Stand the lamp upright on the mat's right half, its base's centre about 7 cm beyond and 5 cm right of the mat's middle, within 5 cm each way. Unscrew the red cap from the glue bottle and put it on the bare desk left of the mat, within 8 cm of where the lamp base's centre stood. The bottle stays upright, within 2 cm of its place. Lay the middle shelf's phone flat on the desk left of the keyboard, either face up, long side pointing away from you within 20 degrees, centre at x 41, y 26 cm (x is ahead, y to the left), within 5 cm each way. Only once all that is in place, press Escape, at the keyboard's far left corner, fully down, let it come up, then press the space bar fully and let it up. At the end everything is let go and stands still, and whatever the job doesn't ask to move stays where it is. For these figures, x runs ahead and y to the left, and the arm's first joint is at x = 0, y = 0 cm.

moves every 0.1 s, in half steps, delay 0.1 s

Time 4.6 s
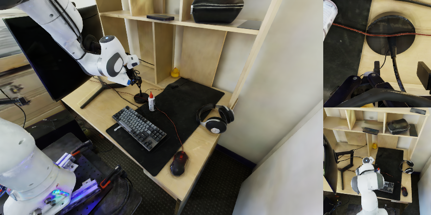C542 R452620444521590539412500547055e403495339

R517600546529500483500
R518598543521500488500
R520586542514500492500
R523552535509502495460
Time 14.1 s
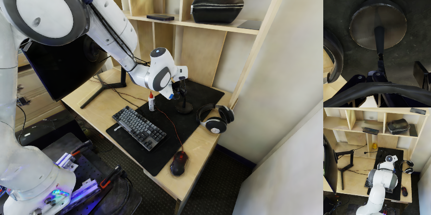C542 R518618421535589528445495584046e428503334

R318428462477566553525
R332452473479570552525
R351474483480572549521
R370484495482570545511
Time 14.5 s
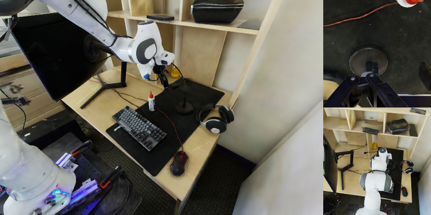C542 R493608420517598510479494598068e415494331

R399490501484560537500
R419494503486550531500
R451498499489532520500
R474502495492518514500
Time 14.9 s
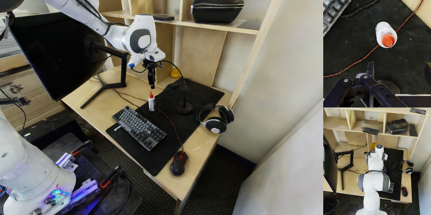C542 R479607422503600502508498600071e412493332

R488504491493508508500
R493504488494504506500
R493504488496502505500
R493502488496502505500
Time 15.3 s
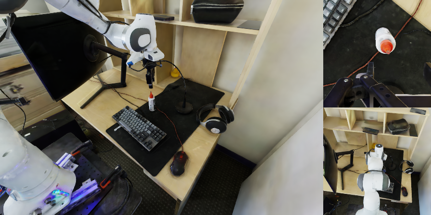C542 R479607422502600502510498599071e412493332

R493500488496500505500
R493500488496500505500
R493500488496500505500
R493500488496500505500
R493502488496500505500
R493502488496500505500
R494500490
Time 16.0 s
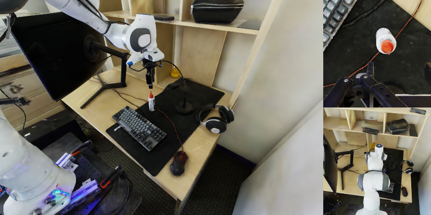C542 R479607422502600501510499599071e412493332

R494500490
R495500491
R495500491
R495500491
R495500491
R495500491
R496500493
R497500495
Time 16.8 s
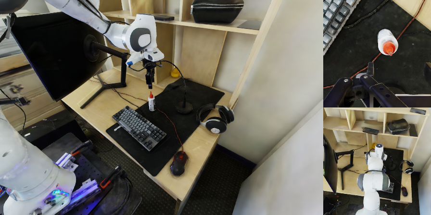C542 R478607421500600500511500599071e412493332

hold
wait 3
R497522499
R495544499
R494568497
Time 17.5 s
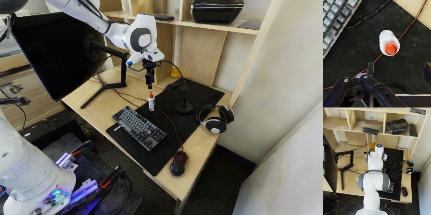C542 R478608421500600499511501599071e413494333

R493584500
R493586500
R493580500
R493564500
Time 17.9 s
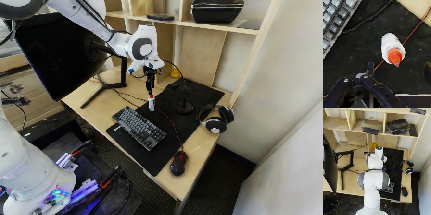C542 R478620420499600498511502599071e415497337

R494550501
R494530501
R494516501
R494508501
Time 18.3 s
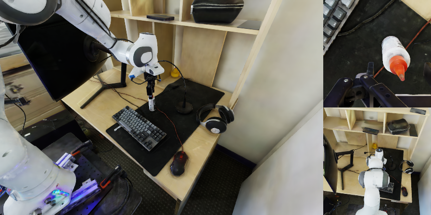C542 R478626420499600498511502599071e417499339

R494504501
R493502500
R493502500
R493502500
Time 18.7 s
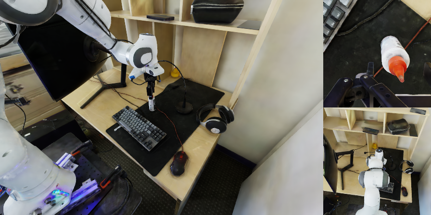C542 R478626421499600499511501599071e417499339

R492502498
R494502497
R494502497
R494500497
R495500499
R495500499
R495500499
R495500499
R495500499
R494500497
R494500497
R495498496
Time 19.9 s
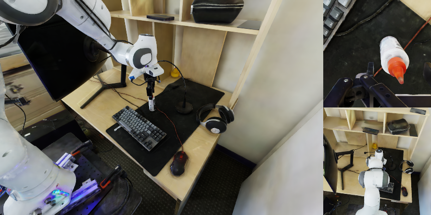C542 R477627421500600500511500599071e417499339

R495496496
R496494498
R496494498
R496494498
R498494497
R498494497
R498494497500498500460
R498494497500498500460
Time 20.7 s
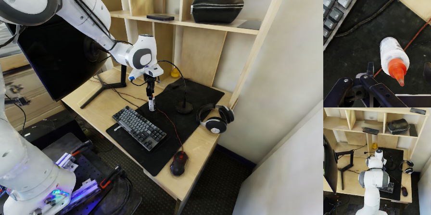C542 R477627421500600500511500599066e417499339

R498494497500498500460
R498494497500498500460
R498494497500498500460
R497494495500500500464
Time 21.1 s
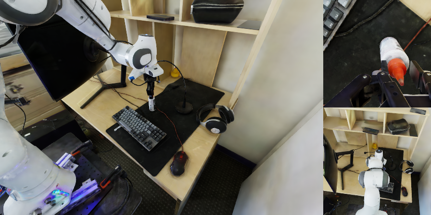C542 R477627421500600500510500599026e417499339

R497498495500500500474
R498498497500500500476
R499498498500500500476
R500498500500500500476
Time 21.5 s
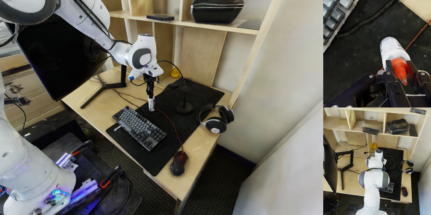C542 R477627420500600500510500599024e416499339

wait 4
R499498498500488500490
R500498496500476500490
R500498496500448500490
R502498496500426500490
R503498498500398500490
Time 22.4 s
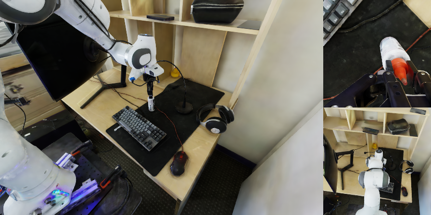C542 R476627420499600500483500599024e417499338

R507498496499380498490
R509498495501366497490
R509498495500358496490
R509498495500354496490
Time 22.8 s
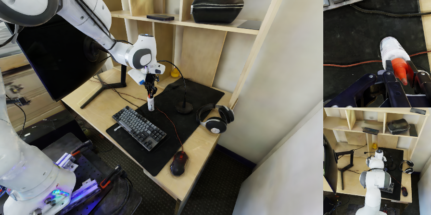C542 R475627421498600501432498573024e419498336

R509498495500352496490
R509498495498350497490
R509500495498350497490
R509500495498356497490
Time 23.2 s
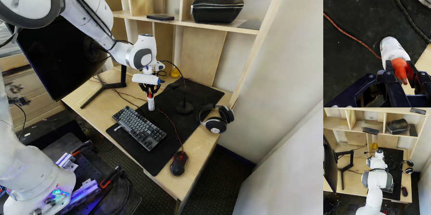C542 R475626421498600501400498506024e421498334

R510500497498362497490
R509496492498384497490
R506490487496406498490
R507480489496434498490
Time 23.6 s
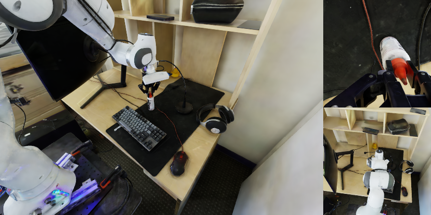C542 R475625420498600502416500446024e423498332

R508468491496454498490
R509454492497474495490
R509444492497486495490
R510456494495494496490
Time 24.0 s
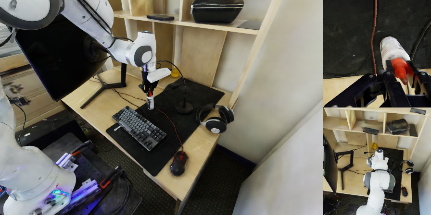C542 R475621420499600501427500432024e422497330

R509470492
R510486494
R511494496
R511496496
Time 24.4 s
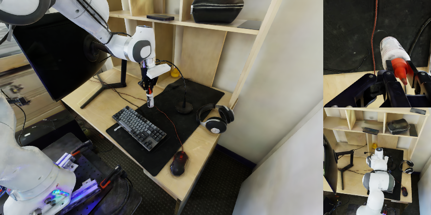C542 R474618419499600501428500431024e420495329

R512496497
R512496497
R512496497
R512496497
R512496497
R511496498
R510496501
R507496505
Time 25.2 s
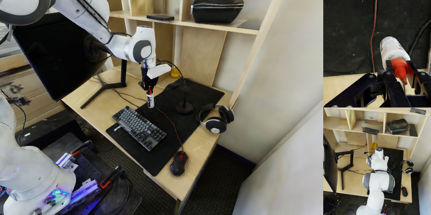C542 R475618418499600500428499431024e421495329

R506496506
R506496506
R506498506
R505498504
R503498505
R503500505
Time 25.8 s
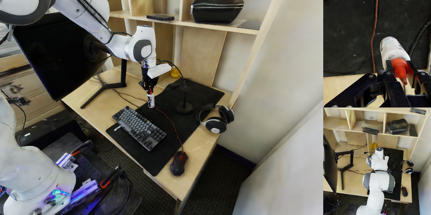C542 R476617419500600499428499430024e421495329

R503500505
R503500505
R503500505
R503500505
R502500503
R502502503
R502504503
R501504502
R501504502
R502506503500518500490
R502508503500536500490
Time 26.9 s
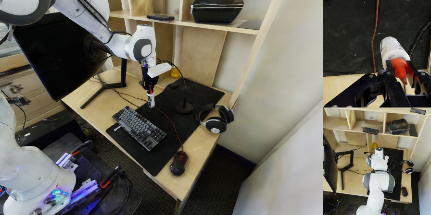C542 R476617419500600499426500432024e421495329

R503512505500568500490
R504516507500592500490
R503522510502612499490
R501524513503624501490
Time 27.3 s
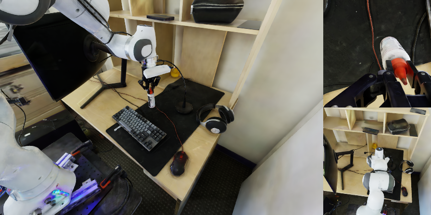C542 R477618418500600498405500469024e420496330

R500526516504630500490
R501526518504634500490
R503526517504636500490
R503524517504636500490
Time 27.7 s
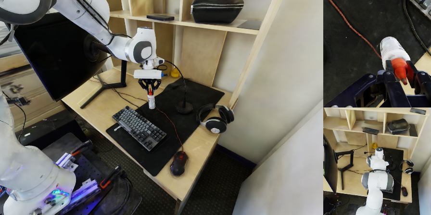C542 R476620418500600498403501525024e419496332

R503524517504636500490
R503524517503638498490
R503524517503638498490
R503524517503638498490
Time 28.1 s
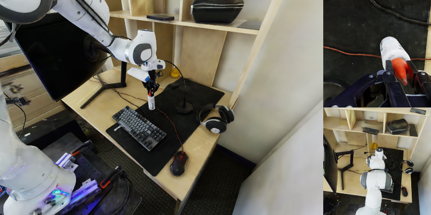C542 R477622419500600498440502580024e418497334

R504524514503630498490
R505522513503622498490
R504520511504602500490
R504518511504584500490
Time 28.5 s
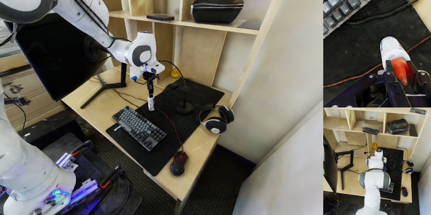C542 R476624419499600498500502600024e416498337

R504514511504554500490
R504512511503534498490
R503510510503520498490
R503510510503514498490
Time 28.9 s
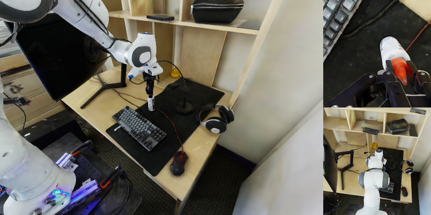C542 R476625420500600498515502599024e416498338

R505510509503510501490
R504510507503508501490
R504510507503508501490
R504510507503508501490
R502510508503508501490
R502510508503508501490
R502510508503508501490
R502510508503508501490
R502510508503508501490
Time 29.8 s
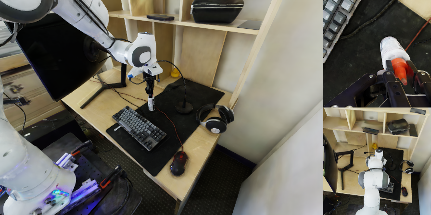C542 R476625420499600499516501599024e416498338

R504510507502506499490
R503508505
R500504504
hold
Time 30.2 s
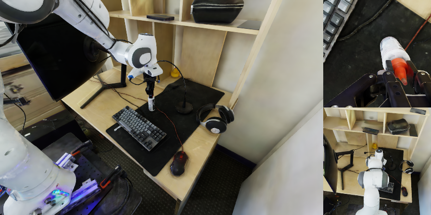C542 R477626420499600499518501598024e416499339

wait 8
R500504500
hold
hold
hold
hold
hold
hold
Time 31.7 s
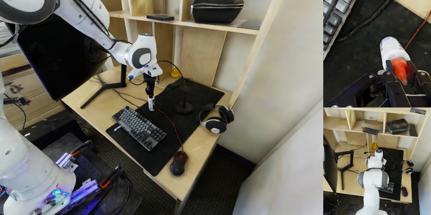C542 R477627421500600500519500598024e416499339

hold
R500524500
R500528500
R499530498
R499530498
R498530497
R498530497
R498530497500484500490
R498530497500468500490
R498530497500434500490
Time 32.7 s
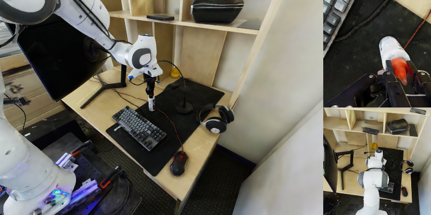C542 R477627421500600500515500599024e416499339

R498530497500408500490
R500532496498380501490
R499530494498362501490
R499528494498352501490
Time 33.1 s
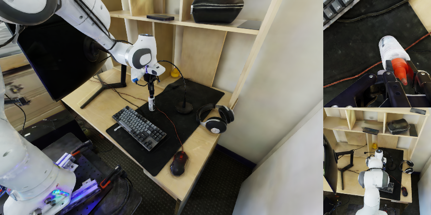C542 R477627421500600501466499594024e417499339

R499528494498348501490
R499528494497344499490
R498528492497344499490
R498528492497342499490
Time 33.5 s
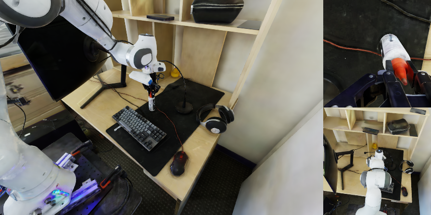C542 R477626422501600501407500538024e420499336

R498528489496342500490
R497530488496342500490
R495532487494342501490
R495532487495356503490
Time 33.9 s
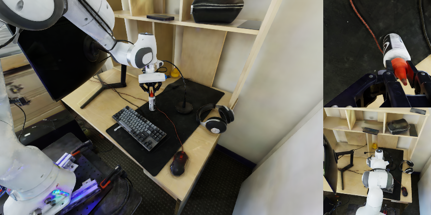C542 R478625422501600502404502472024e422499334

R495532487495370503490
R496532489495410503490
R497530490495444503490
R497530490495470503490
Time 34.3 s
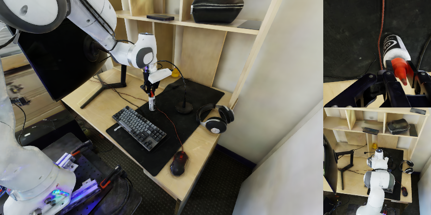C542 R477625422501600502428502430024e424499333

R498530492497482502490
R500500500500500500490
hold
hold
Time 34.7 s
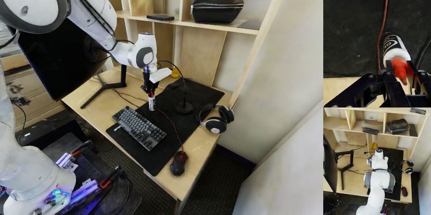C542 R477625422501600502430502428024e424499333

hold
hold
hold
hold
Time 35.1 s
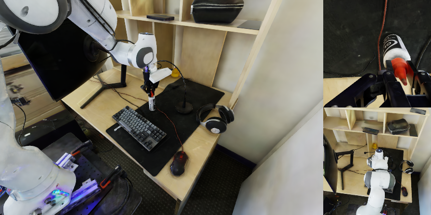C542 R477625422500600502430502429024e425499332

hold
hold
hold
hold
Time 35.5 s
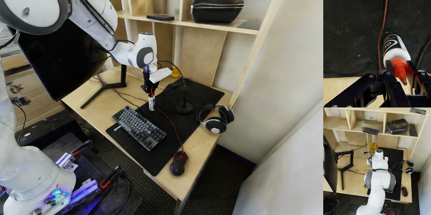C542 R477625422501600502430502429024e425499332

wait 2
R499496494
R497492490
R495480487
R494468485
R494452485
R493438488
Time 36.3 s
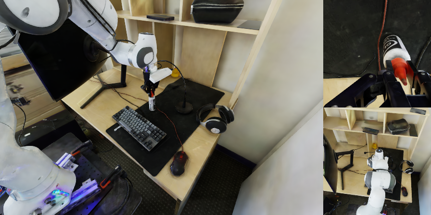C542 R477624421501600501430502429024e424498331

R493444488
R492456491
R491470492
R489480493
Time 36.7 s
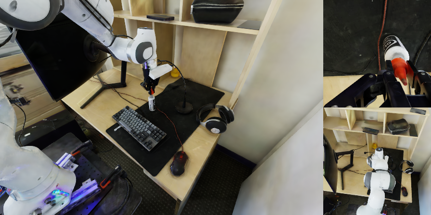C542 R478619421502600501430502429024e423497330

R489484493
R489484493
R490484494
R492486493
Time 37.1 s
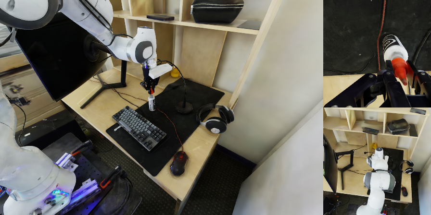C542 R477618421501600501429502429024e422497330

R494492494
R494496494
R497500495
R497500495
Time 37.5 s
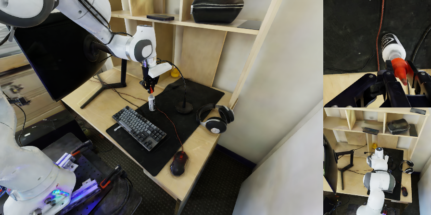C542 R477618420501600501429502430024e422496329

R498500497
R498498497
R498498497
R498498497
hold
R498498497
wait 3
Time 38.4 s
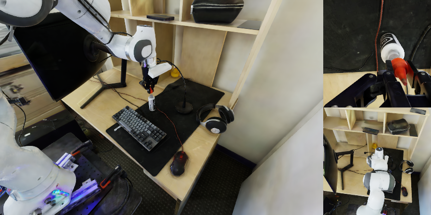C542 R476617420501600501430501429024e421496329

hold
hold
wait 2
R495502512500516500490
R490504522500532500490
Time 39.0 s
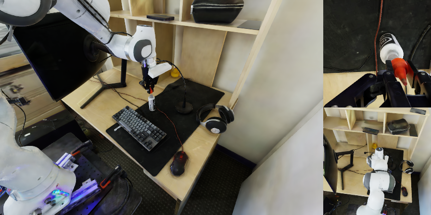C542 R476617420500600502428501430024e421496329

R480506537500556500490
R473510553500572500490
R470514564499584498490
R473516573499590498490
